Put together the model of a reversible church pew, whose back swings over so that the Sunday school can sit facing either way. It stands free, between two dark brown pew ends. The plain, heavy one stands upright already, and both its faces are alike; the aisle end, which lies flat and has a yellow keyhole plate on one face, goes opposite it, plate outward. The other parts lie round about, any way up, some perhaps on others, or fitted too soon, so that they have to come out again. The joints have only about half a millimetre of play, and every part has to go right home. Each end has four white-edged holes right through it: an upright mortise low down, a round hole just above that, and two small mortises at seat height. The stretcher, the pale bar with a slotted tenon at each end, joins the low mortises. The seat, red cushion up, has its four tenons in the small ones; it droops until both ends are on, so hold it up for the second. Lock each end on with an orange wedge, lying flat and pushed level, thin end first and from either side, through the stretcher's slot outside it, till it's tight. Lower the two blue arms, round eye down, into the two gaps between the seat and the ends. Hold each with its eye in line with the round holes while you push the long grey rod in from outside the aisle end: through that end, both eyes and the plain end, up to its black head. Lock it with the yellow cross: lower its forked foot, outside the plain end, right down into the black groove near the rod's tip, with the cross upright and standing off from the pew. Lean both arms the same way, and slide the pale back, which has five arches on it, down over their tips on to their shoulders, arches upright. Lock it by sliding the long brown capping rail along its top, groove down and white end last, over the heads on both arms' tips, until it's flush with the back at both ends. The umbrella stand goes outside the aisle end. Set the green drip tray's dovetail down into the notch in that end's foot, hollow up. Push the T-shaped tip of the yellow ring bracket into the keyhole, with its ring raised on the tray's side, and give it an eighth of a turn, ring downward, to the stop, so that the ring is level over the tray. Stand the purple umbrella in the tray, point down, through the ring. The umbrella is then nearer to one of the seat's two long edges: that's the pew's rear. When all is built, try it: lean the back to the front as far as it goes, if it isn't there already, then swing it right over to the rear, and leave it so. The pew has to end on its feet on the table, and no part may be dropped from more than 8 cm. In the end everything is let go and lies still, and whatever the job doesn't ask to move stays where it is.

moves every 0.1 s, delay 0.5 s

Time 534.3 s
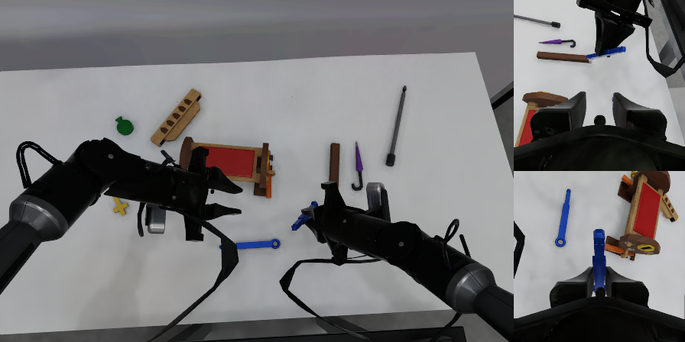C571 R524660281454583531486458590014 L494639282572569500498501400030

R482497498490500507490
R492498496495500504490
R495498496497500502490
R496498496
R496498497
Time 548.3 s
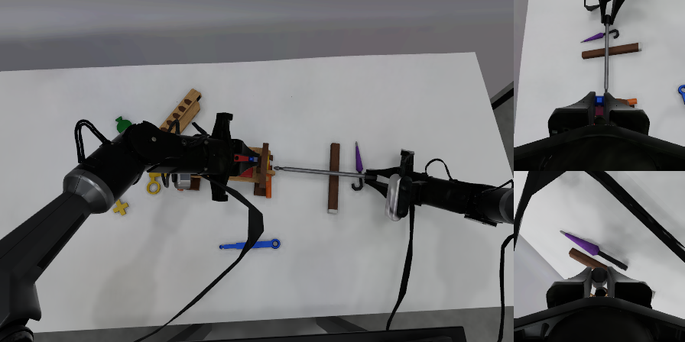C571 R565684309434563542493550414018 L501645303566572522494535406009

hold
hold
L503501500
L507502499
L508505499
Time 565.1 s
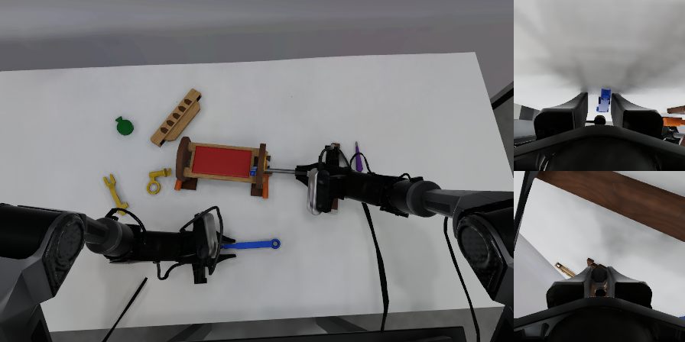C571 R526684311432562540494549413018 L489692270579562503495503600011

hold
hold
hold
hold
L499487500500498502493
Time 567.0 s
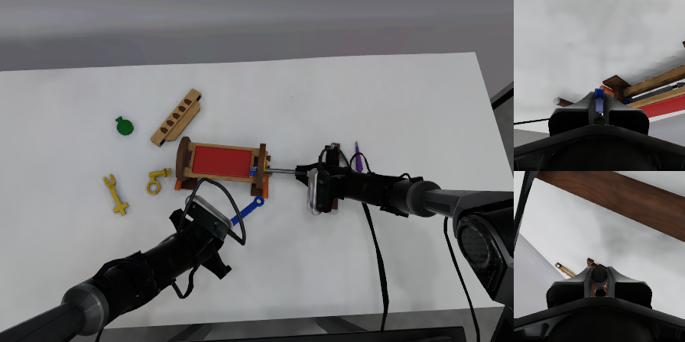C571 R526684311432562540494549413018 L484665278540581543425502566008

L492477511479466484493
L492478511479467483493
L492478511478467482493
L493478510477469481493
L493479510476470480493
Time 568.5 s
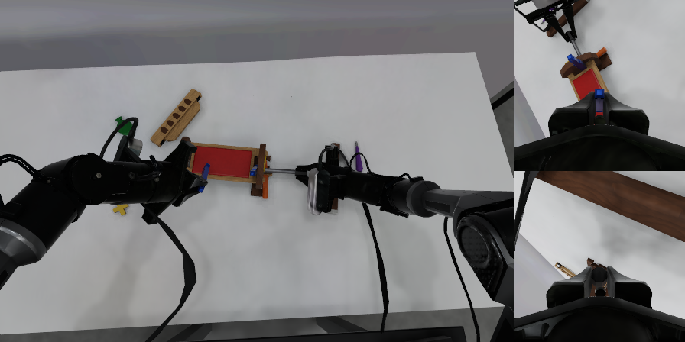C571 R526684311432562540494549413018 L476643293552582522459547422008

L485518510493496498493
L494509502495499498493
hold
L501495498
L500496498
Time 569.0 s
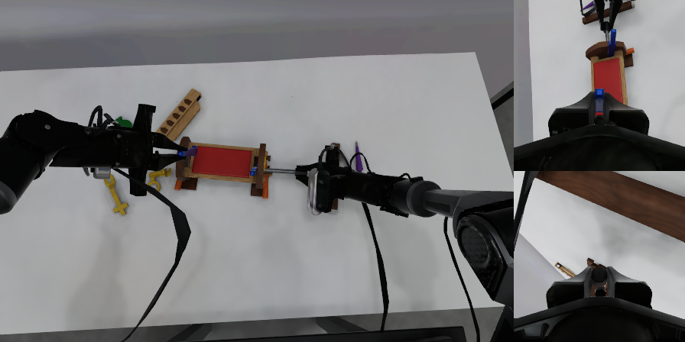C571 R526684311432562540494549413018 L466643306562575524489539409008

L500496498
L500496499
L500497499
hold
hold
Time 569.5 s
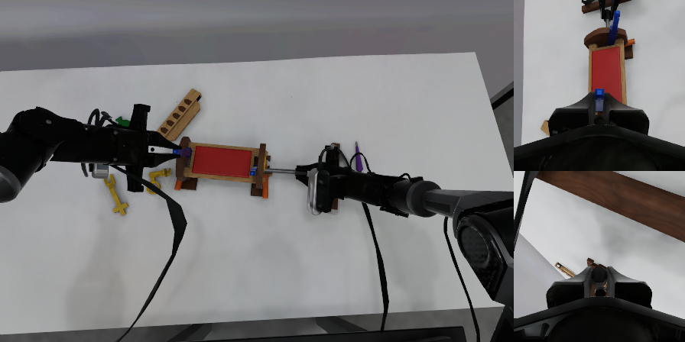C571 R526684311432562540494549413018 L465646307562576522490535407008

hold
hold
L497502500
L493503500
L493506500
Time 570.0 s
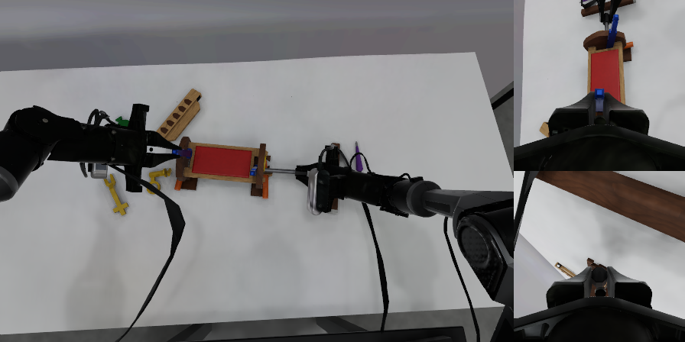C571 R526684311432562540494549413018 L465645307563575521490535407008

L494510499
L496514498
L498518498
L499520498
L499521499
L498521500501499500493
L498522500
L499518500
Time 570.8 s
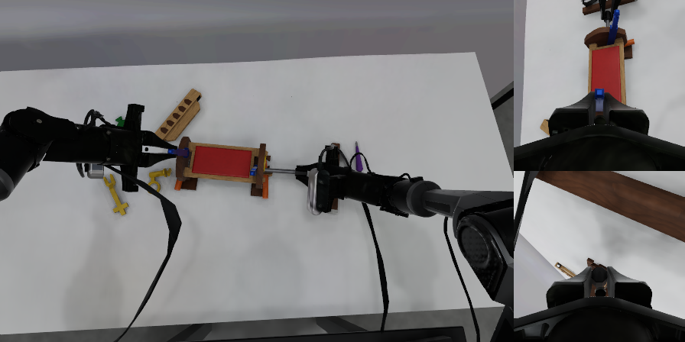C571 R526684311432562540494549413018 L463647307564574521491535407008

L499518499499500500493
L499516499
L498516499
L499513498
L499512498
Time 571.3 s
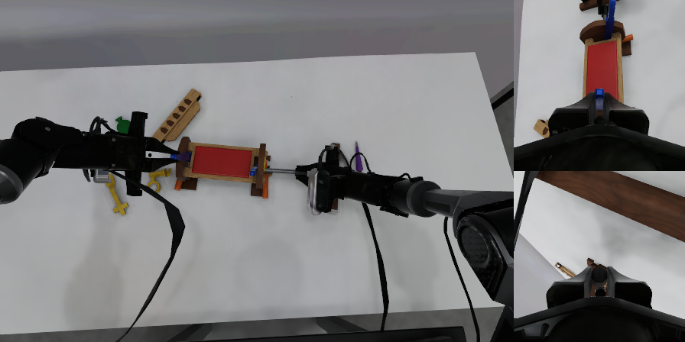C571 R526684311432562540494549413018 L463653307564573522491536407008

L499513498
L499515498
L499515498
L499512498
L499509498
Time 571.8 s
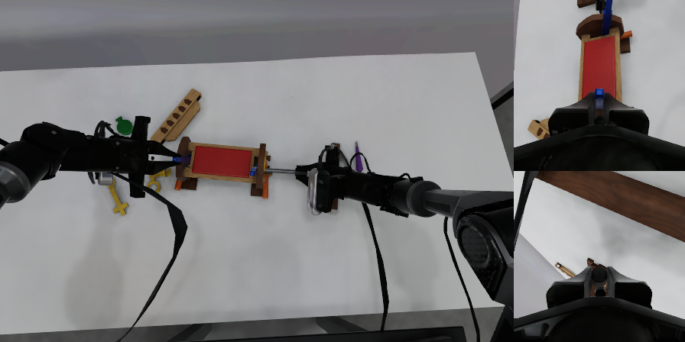C571 R526684311432562540494549413018 L463656307565573522492535407008

L499507497
L499507497
L499505498
L499503499
hold
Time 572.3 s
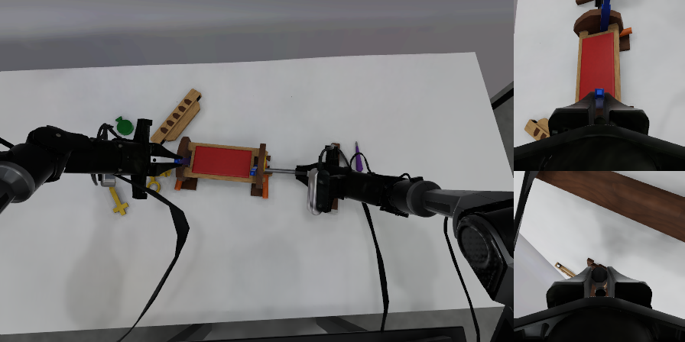C571 R526684311432562540494549413018 L463659307565573522492535407008

hold
R494500500 L500502500
R488501501500500501490
R483501502
R481501502
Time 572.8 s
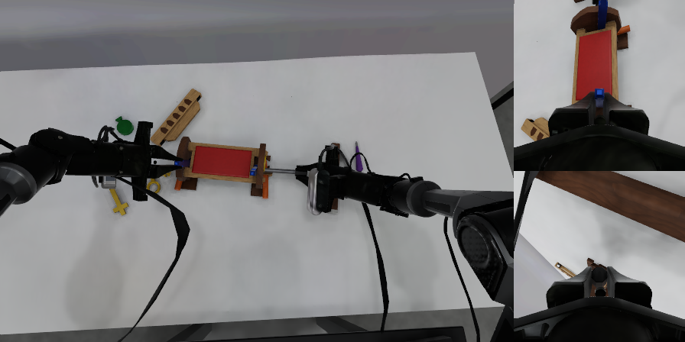C571 R526684311432562540494549413018 L463660306564573521491535407008

R484501501
R486501500
R487501499
R486502499
R486502499
R488501499
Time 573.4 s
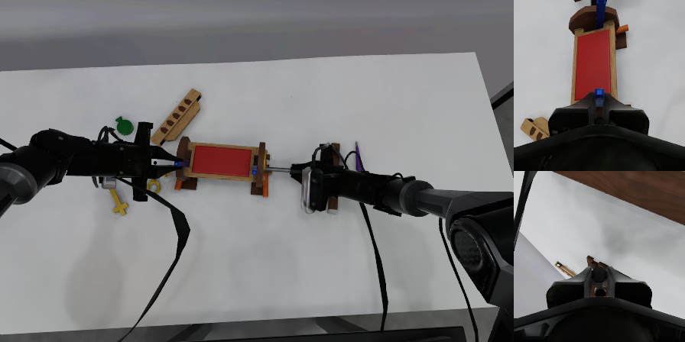C571 R522684312433562541494550414018 L462661307564573522492535407008

R488502499
R487501499
R489501499
R491502498
R493502498
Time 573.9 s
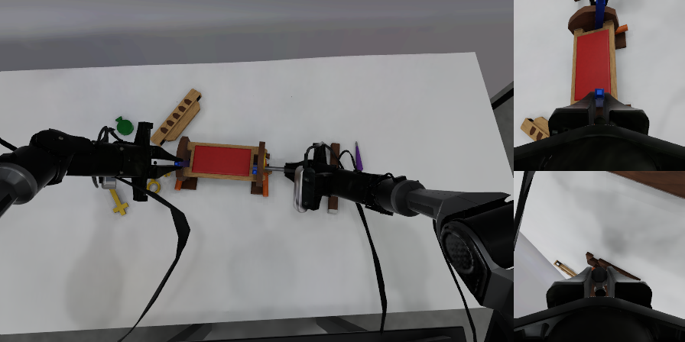C571 R519684313433562541494550414018 L462661307564574522492535407008

R494502497
R494502498
R494502498
R495501498
R496501498
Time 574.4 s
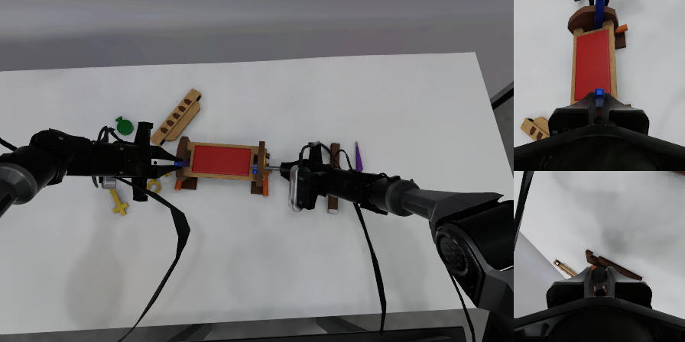C571 R517684313433562541494550414018 L462661307564574522492535407008

R496501498
R497501498
R497501498
R497501498
R497501498
R497501498
R497501498
R497501498
R497501498
R497501498
R497501498
R499500499
R501500500
R501500500500498501490
R502500501
R499500501
R496500501
R494500501
R492500501
R490500501
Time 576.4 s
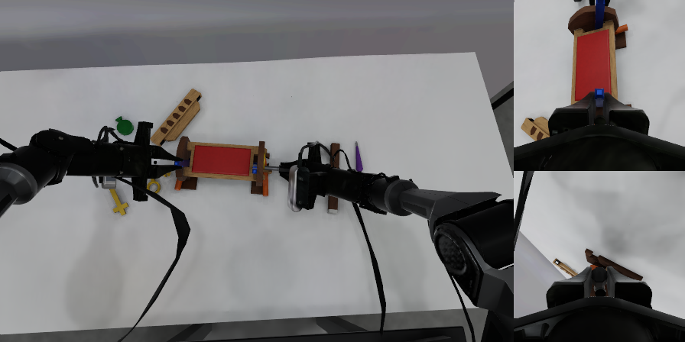C571 R516684313432561540494550414018 L462661307564573522492535407008

R489500500
R490500499
R492500498
R494500498
R497500498
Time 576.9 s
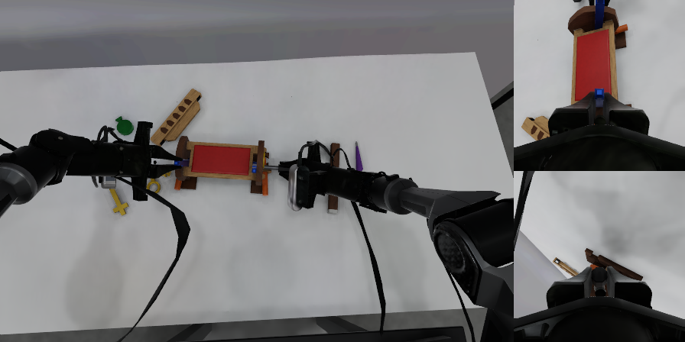C571 R516684314432561540494551414018 L462661307564574522492535407008

R498500498
R498500498
R499500498
R499500498
R499500498
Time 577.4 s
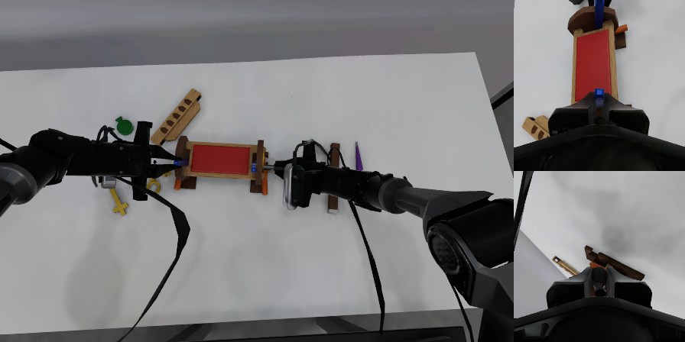C571 R513684314432561540494551414018 L462661307564574523492536407008

R499500498
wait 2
R497500500499499500507
R494500502
R490500502
R488500502
R490500503
R496500503
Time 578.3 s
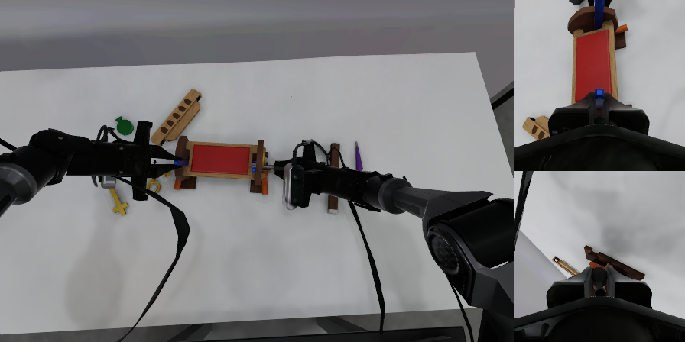C571 R513684314431561540494550414018 L462661307564574523492536407008

R498500504502499498500
R498500504503499498500
R497500504503499498500
R496500504503499498500
R497500504503499498500
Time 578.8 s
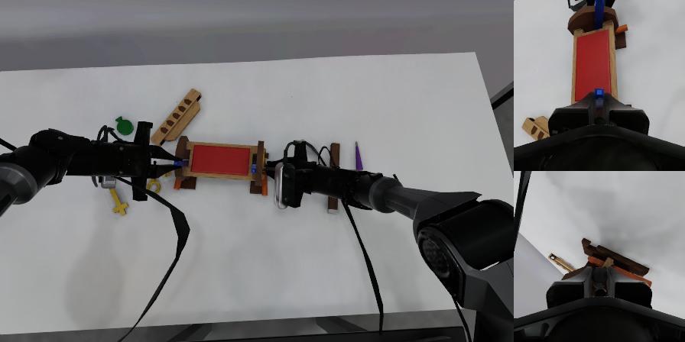C571 R508684314430561538494548412018 L462661307564574522491536407008

R497500504503499498500
R497500504503499498500
R498500504503499498500
R498500504503499498500
R497500504503499498500
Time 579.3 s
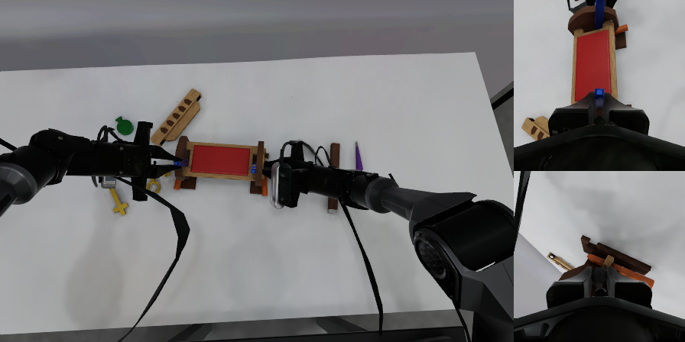C571 R507684314431561538494548412018 L462661307564574522491536407008

R498500504502499498500
R498500504502499498500
R498500504502499498500
R498500503502499498500
R498500503503499498500
R498500503503499498500
R498500503503499498500
R498500503502499498500
R498500503502499498514 L500500500500500499514
R498500503502499498514 L500500500500500499514
R500500504503499498508 L500500500500500499510
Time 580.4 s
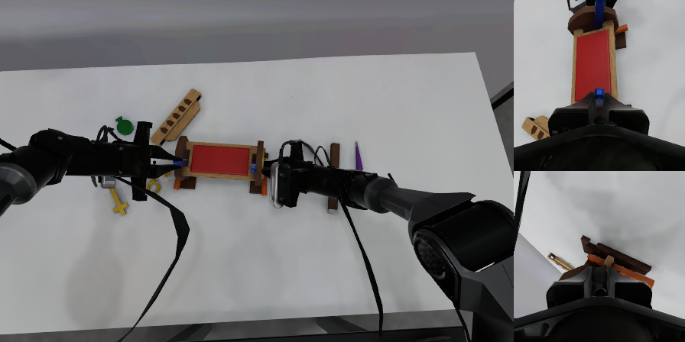C571 R507684314431561538493548412018 L462661307564574522491536407008

R502498505503499499500 L494501505
R503498504 L493501506502497501500
R503498504 L493501506502497501500
R503498503 L493500505502498502500
R502498503 L494500505
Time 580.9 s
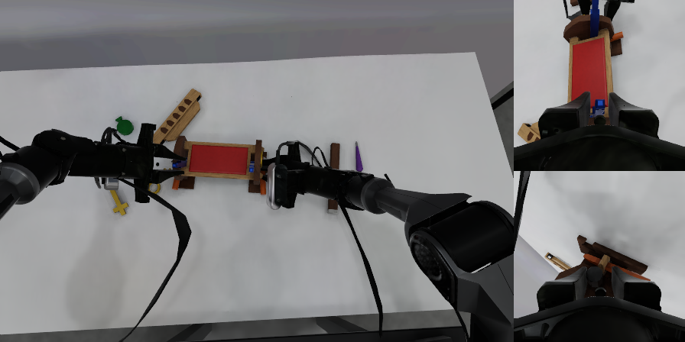C571 R505684313431562538494548412031 L464660305566573519490534406021

R501499502 L497500503
R501499501 L498499502
hold
hold
hold
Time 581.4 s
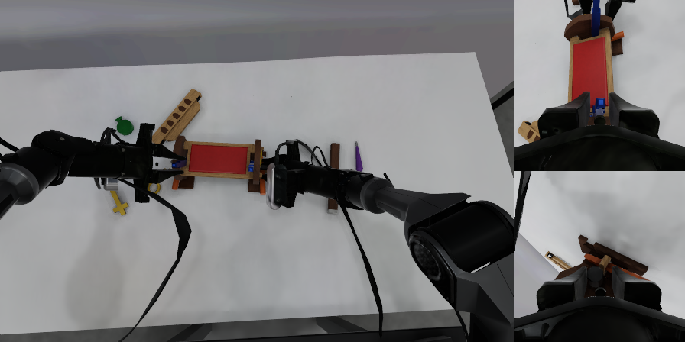C571 R505684314431562538496549413031 L463661306565573521492534406021

R511491493 L490488498
R522482487 L481477495
R523469487497509498500 L473472491511500507500
R519460490494518495500 L470473489520499513500
R510455495491529495500 L467489486525501522500
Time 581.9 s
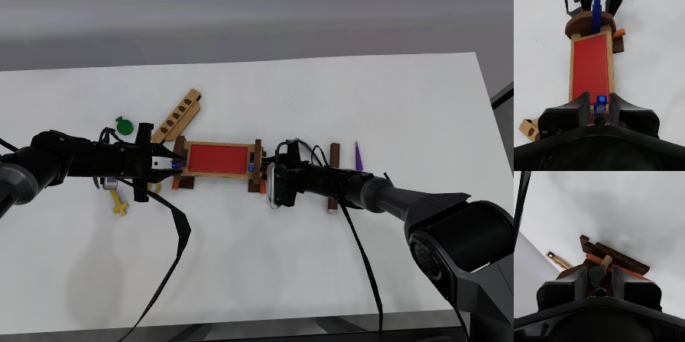C571 R505684314431561539496550413031 L463661306565573521492535407021

R503453498489536497500 L464504487526503528500
R500460500486540500500 L461516488523505532505
R499466502485541503500 L460523488521507535505
R497473505484542505500 L462528488516509536505
R497479506484541507500 L463531489512511538500
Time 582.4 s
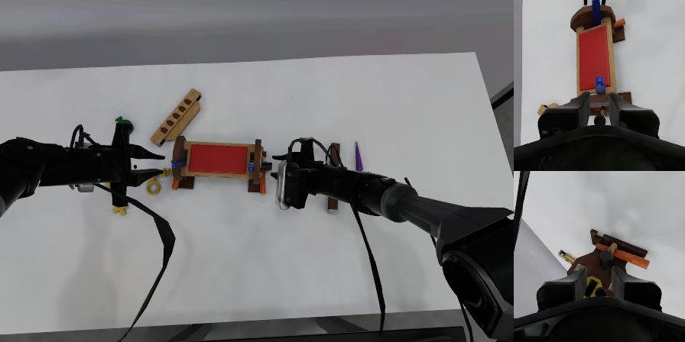C571 R511670312439564547484548414031 L453653303555576534486548413021

R496487506483541508500 L465532491507513538500
R496494505483540508500 L466534492504514538500
R496506504481539508500 L468540494499515537500
R497513503480539508500 L470542496496517538500
R498520504479538508500 L475542501494517535500
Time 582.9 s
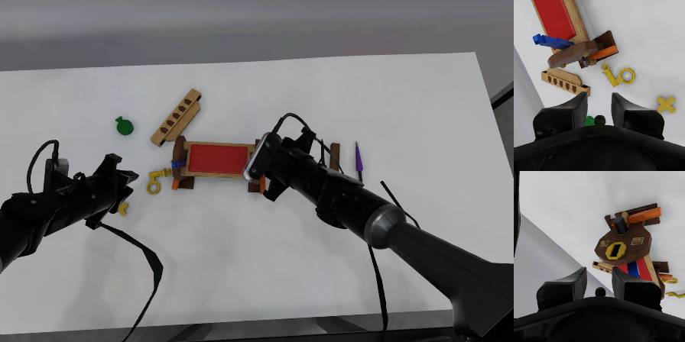C571 R508656314464571560444534425031 L437662297524584549456555429027

R498525504479538507500 L478540504493515532500
R500531504480536506500 L487526504496510521500
R502537503480534505500 L494510505499505511500
R504528499486523502500 L498501505501501503500
R507517497491513500500 L500500504
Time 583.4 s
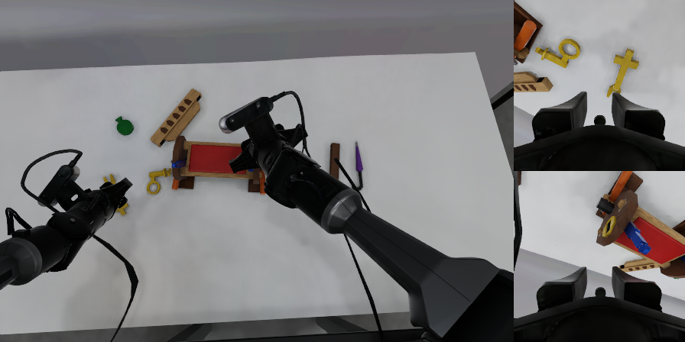C571 R503653319486581557408511461031 L423677295490586550420523444028

R508507496496506499500 L501500503
R506503497498503498500 L501501502
R506503497498502498500 L501501502
R506503497498502498500
R505502497
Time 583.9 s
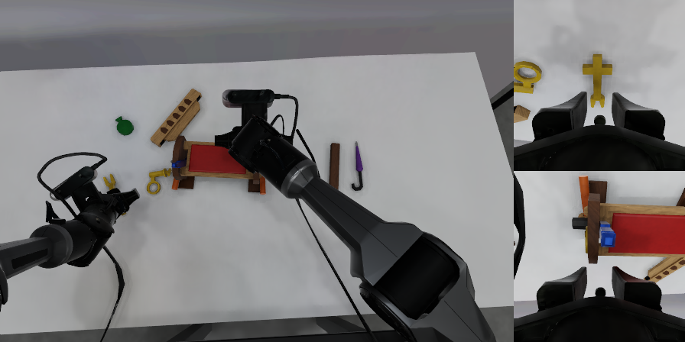C571 R501663322499591541400499502031 L418684295476585546412501453028

R504502498
R503501499
R502501500
hold
hold
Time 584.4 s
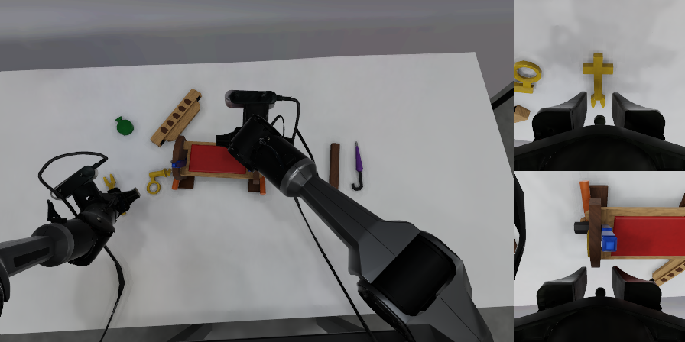C571 R502664321501592539400499505031 L418685296476585547412501453028

hold
hold
R500507503
R501512505
R500514506
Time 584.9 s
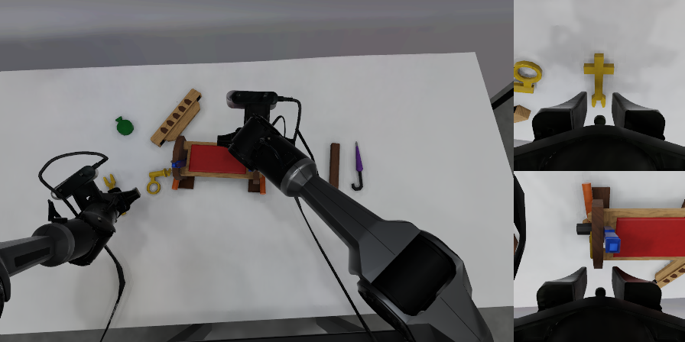C571 R502664321502592538400500505031 L418685296476585547412501453028

R499512507
R497506507
R497503507
R496503507
R496504508
R497505508
R497505508
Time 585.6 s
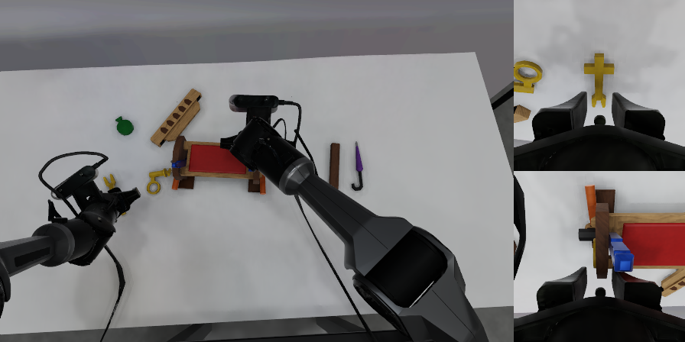C571 R504670321504593536400502506031 L418685296476585547412501453028

R497502507
R497499505
R497498505
R497497504
R497497504502499501470
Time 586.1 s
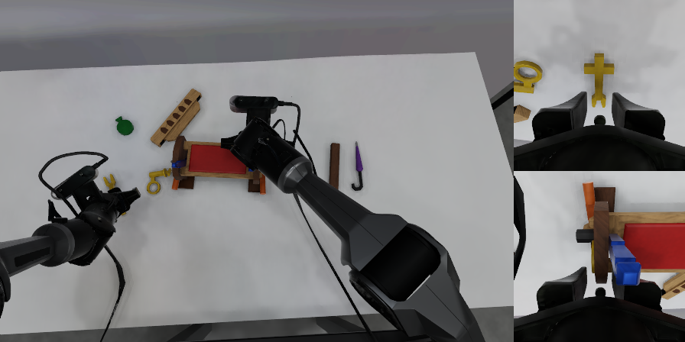C571 R504673323503593536400501506031 L418685296476585547412501453028

R497497504502499501470
R497498503501499501484
R498498503501499501486
R498498503501499501486
R499498502501500501486
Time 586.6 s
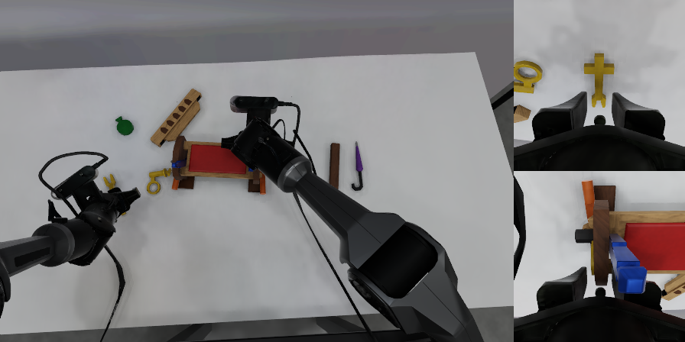C571 R504673323503593537400501506024 L418685296476585547412501453028

R499498502
R499498502
R499498502
R499498501
R499498501
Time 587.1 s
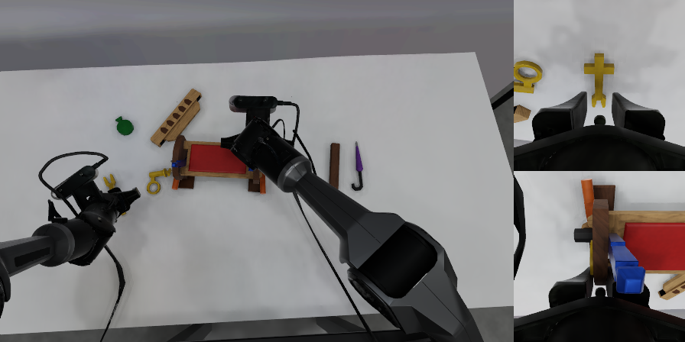C571 R503673324503593537400501505015 L418685296476585547412501453028

R499499501
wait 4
R503499497
R506500494500502500490
R510500489499504500490
R515501485499506499490
R518501482498507498490
R519501480497506498490
R519501480497505497490
R518501481497504496490
R517501483497503496490
R514500486497502496490
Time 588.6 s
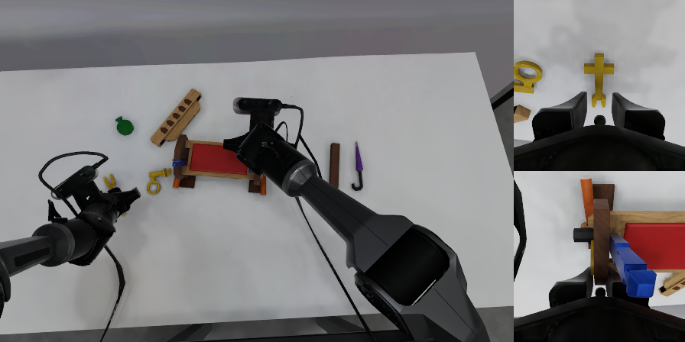C571 R505673322501592539400498509015 L418685296476585547412501453028

R513500487497501495490
R514500486497501495490
R515500485497502495490
R515501485497502495490
R514500487497501495490
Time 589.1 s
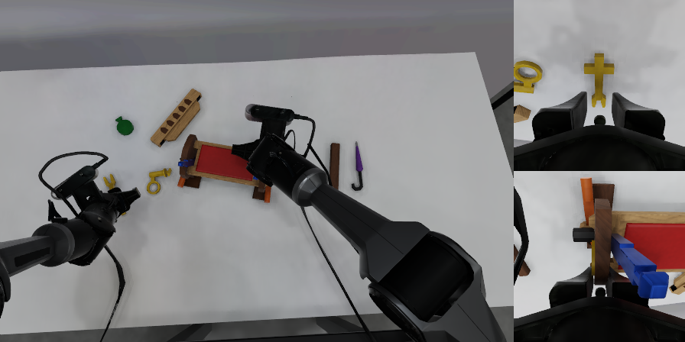C571 R509673318502592539401496515014 L418685296476585547412501453028

R512500489497500495490
R511500490497499495490
R510500491497499495490
R510500491497499495490
R508500492497499495490
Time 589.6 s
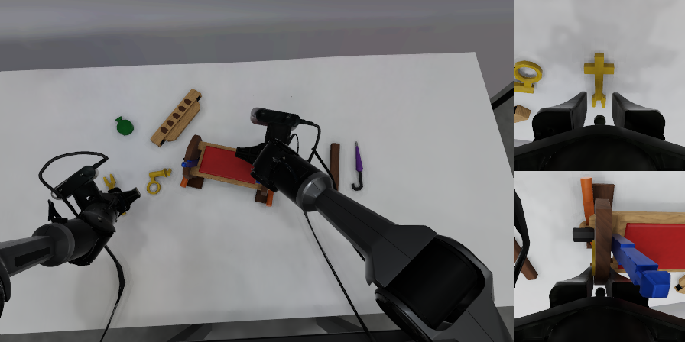C571 R511673316503592539402495519014 L418685296476585547412501453028

R507500494498499496490
R505500495498499496490
R504501496499498497490
R502502497499498498490
R502502498
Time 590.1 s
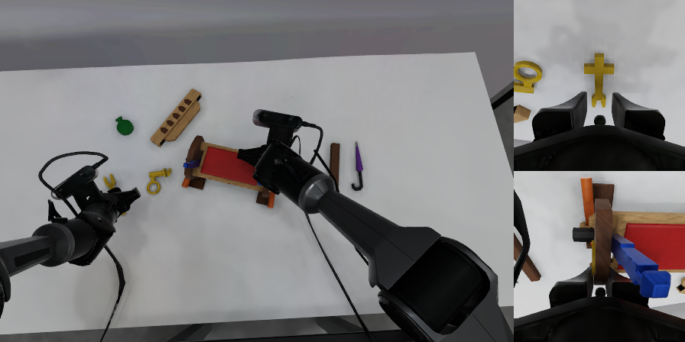C571 R512673315504592538402496520014 L418685296476585547412501453028

R501502499
R501502499
R501502499
R501502499
R500502499
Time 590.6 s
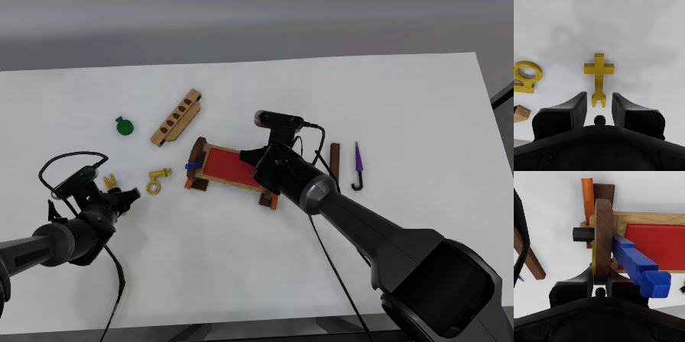C571 R513672314506592538402498519014 L418685296476585547412501453028

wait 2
R500501500500500499516
R500501500500500499516
R499501500500501500512
R494500503501502504500
R494500503501502504500
R494500503501502504500
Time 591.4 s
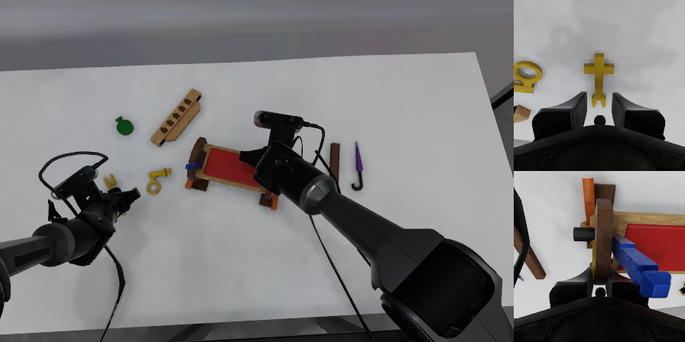C571 R514673314507593537402500518017 L418685296476585547412501453028

R494500503501502504500
R495500502501502503500
R497500501
hold
hold
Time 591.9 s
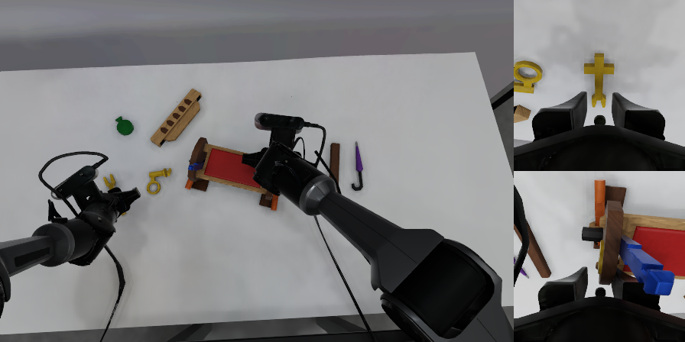C571 R515673313509593536401503516029 L418685296476585547412501453028

hold
hold
hold
R499486494 L501496498497500500500
R498471488501499500500 L502492495494500499500
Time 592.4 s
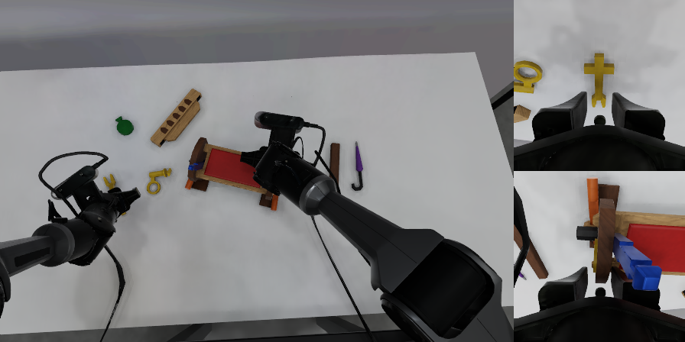C571 R514673314507593537402501518029 L418685296476585547412501453028

R499459483508487500500 L504498494490501496500
R500452480515475499500 L506505495489501492500
R501454479521465499500 L505505497493500493500
R500456480523461500500 L503502499496500495500
R500458479524460501500 L502501499499499497500
R499458477524460502500 L503501499
R500459476524460504500 L502501499
R500461475523460505500 L502501499
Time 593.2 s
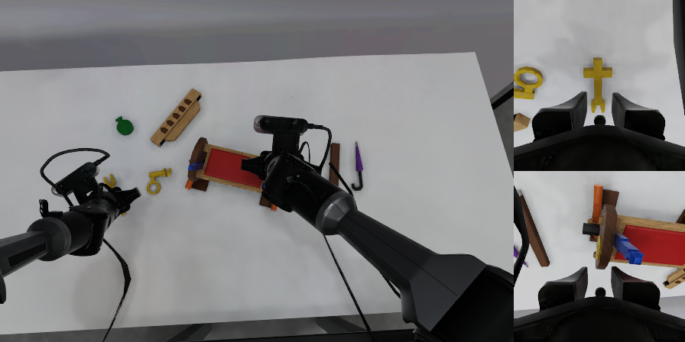C571 R514659307497588548400498499029 L419685294479590537412499453028

R499462472523460505500 L502501499
R497463470523460505500
R495465468522459506500
R493467466522459506500
R490472466519458506500
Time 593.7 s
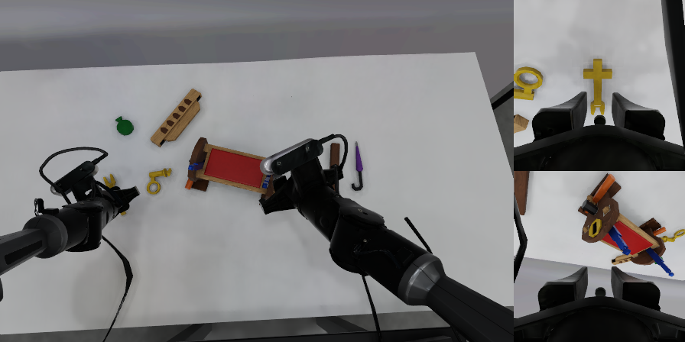C571 R514644298461569561415499447029 L419685294480591537412500452028

R487477467518457506500
R481486473514457506500
R475495480511457505500
R483500487506471503500
R493501491503485501500
